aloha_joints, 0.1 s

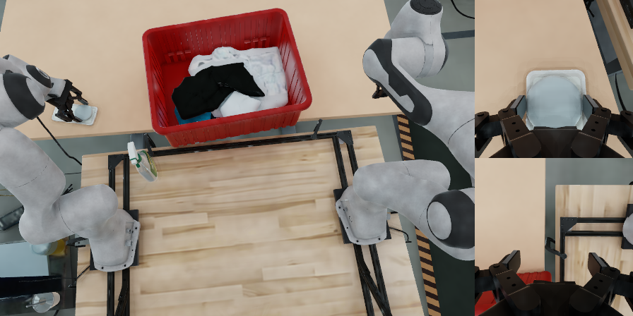R joints -1 -40 0 -153 -1 112 46, 330 -471 302, -1 -1 -100, -100 3 1, 85. L joints 16 25 5 -124 -27 132 103, 481 595 31, -10 -36 -93, -96 26 1, 70. Camera -183 5 1217, 32 -2 -95, -10 -100 -1
[0.278, 0.439, 0.092, -2.167, -0.471, 2.307, 1.792, 0.82, -0.019, -0.704, -0.007, -2.665, -0.016, 1.948, 0.795, 1.00]

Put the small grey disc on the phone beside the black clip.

[0.277, 0.431, 0.093, -2.176, -0.472, 2.307, 1.791, 0.35, -0.019, -0.704, -0.007, -2.665, -0.016, 1.948, 0.795, 1.00]
